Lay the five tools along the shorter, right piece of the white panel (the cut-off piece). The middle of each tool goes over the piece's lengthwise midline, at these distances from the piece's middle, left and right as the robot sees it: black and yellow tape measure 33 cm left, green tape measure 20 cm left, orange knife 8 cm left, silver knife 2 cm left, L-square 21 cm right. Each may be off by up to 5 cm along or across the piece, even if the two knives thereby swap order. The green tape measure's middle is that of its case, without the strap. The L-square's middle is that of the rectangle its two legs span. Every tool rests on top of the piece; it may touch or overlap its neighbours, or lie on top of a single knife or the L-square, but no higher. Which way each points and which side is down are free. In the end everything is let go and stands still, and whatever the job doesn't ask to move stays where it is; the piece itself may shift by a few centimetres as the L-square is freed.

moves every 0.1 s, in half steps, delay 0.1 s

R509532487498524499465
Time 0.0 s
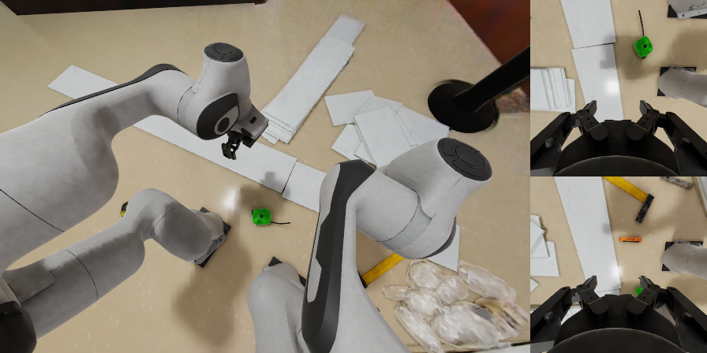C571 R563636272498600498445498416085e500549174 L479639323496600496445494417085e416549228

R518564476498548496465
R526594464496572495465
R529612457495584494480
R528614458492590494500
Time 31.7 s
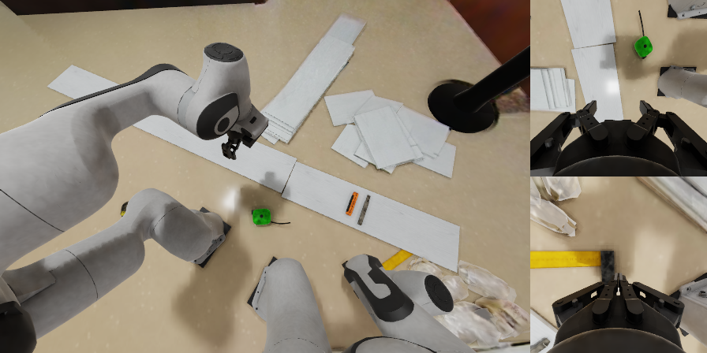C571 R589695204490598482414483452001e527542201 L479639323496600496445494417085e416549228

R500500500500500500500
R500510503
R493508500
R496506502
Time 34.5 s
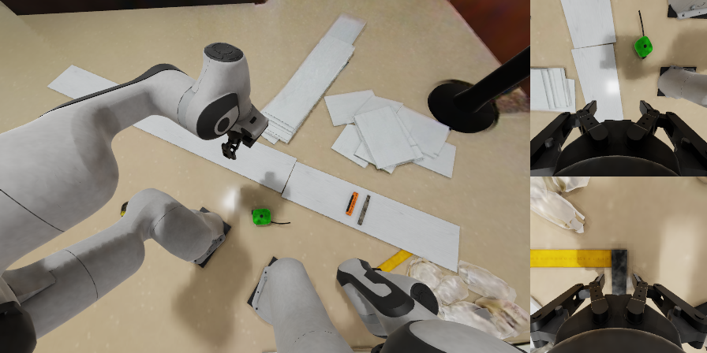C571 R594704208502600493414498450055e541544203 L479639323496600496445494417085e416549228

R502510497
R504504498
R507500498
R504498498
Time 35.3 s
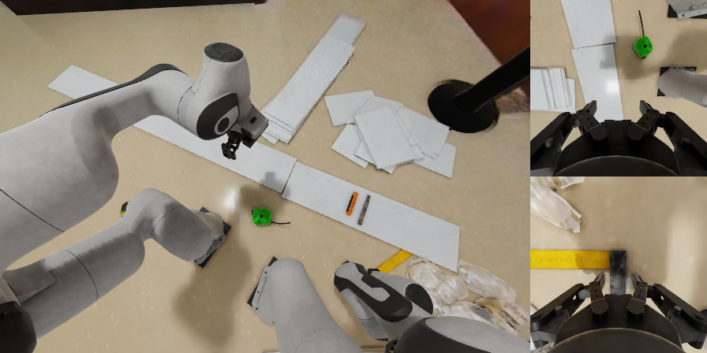C571 R594706207503600493414499450055e544545203 L479639323496600496445494417085e416549228

hold
R496500505
R496500505
R496500505
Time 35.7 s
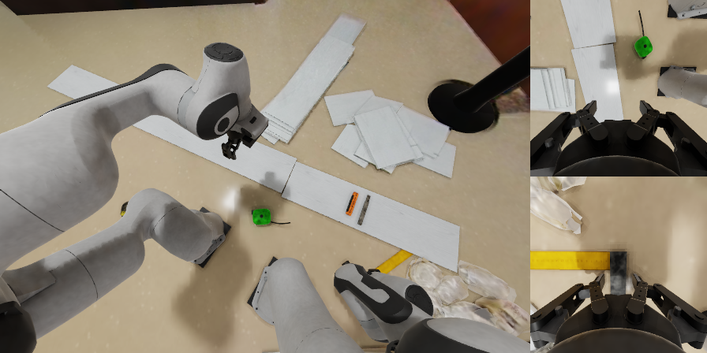C571 R594706207503600494414500449055e544545203 L479639323496600496445494417085e416549228

hold
hold
hold
hold
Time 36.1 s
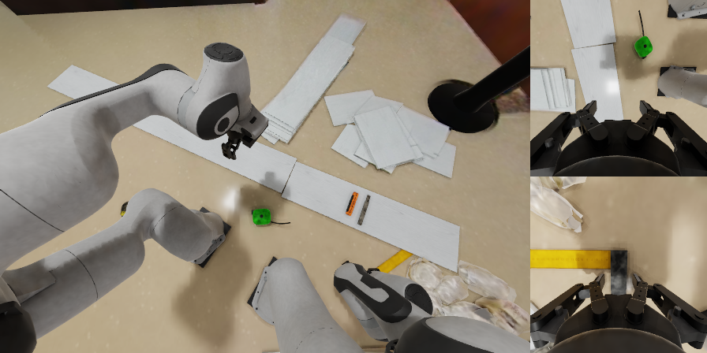C571 R594706207503600494414500449055e544545203 L479639323496600496445494417085e416549228

R498498499500500500460
R498498499500500500460
R498498499500500500460
R500498500500500500460
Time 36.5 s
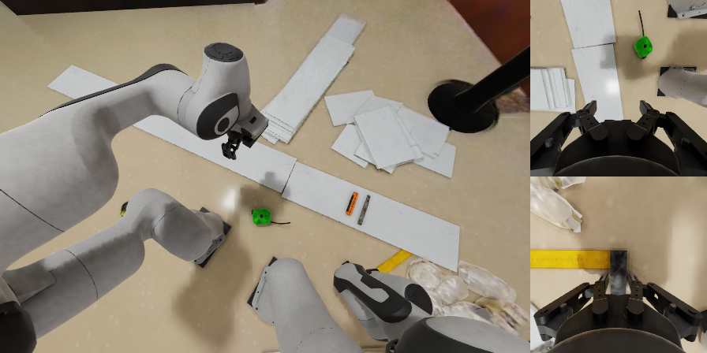C571 R594706207503600494414499449035e544545203 L479639323496600496445494417085e416549228

R498498499500500500470
R498498499500500500470
R498498499500500500470
hold
R498490499499500504490
R498482499498500506490
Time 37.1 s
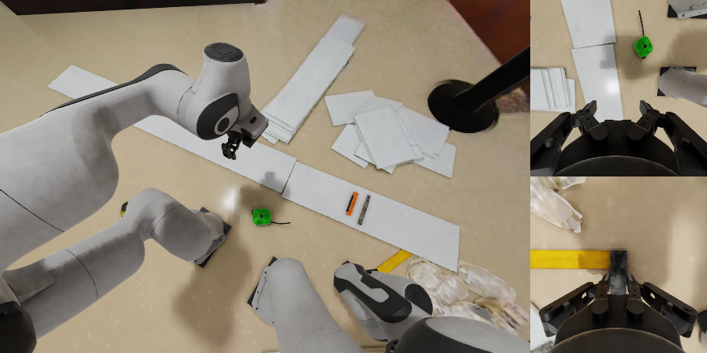C571 R594706207503600494414500449030e544545203 L479639323496600496445494417085e416549228

R498474499496500509490
R498466499495500511490
R497462498495500511490
R495462496495500511490
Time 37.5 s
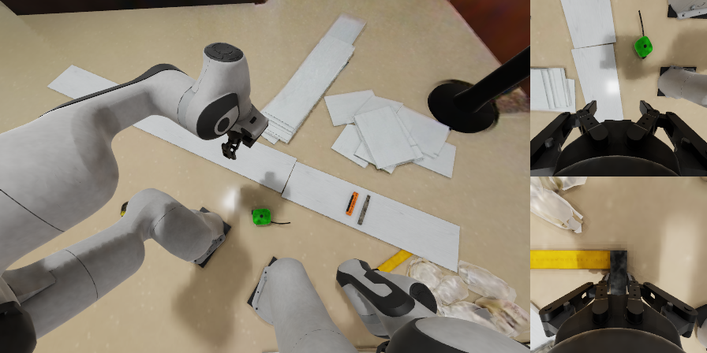C571 R594704207500600492414496450030e541545203 L479639323496600496445494417085e416549228

R492462497495500511490
R494462498495498511490
R491462499495498511490
R488464496496498509490
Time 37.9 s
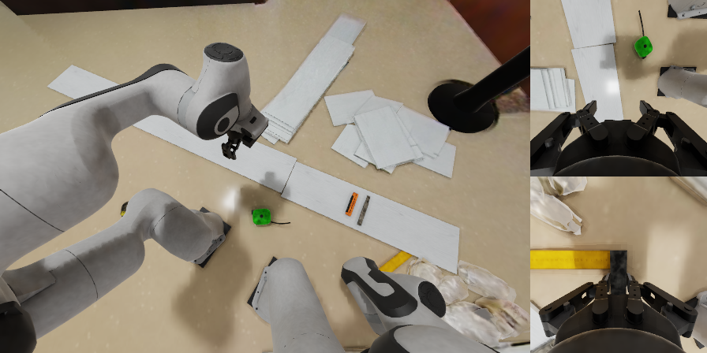C571 R593700206496599489414491450030e535543202 L479639323496600496445494417085e416549228

R484466495497500510490
R479468495499500509490
R476468495499500509490
R472468494499498509490
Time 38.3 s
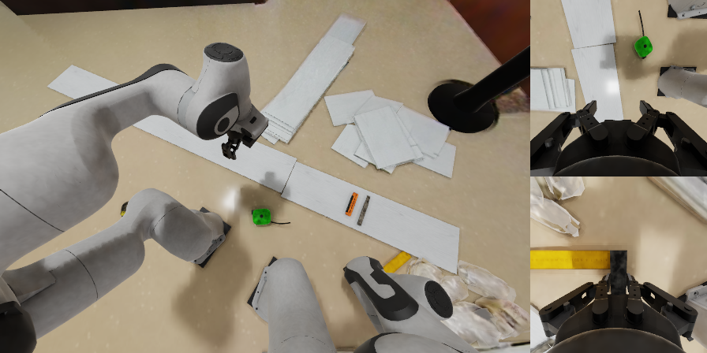C571 R592697204493599486414487451030e530542201 L479639323496600496445494417085e416549228

R469468495499498509490
R468466494499498509490
R468464494499498512490
R469462495499498512490
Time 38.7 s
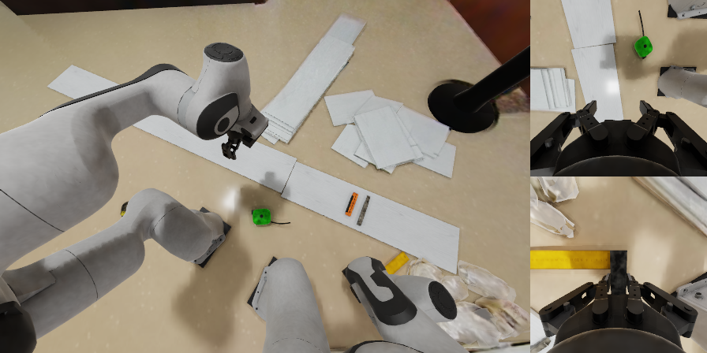C571 R589694203489598484414483451030e525542200 L479639323496600496445494417085e416549228

R474456496498498513490
R476452499498500513490
R484458505499500512490
R491468509500498507490
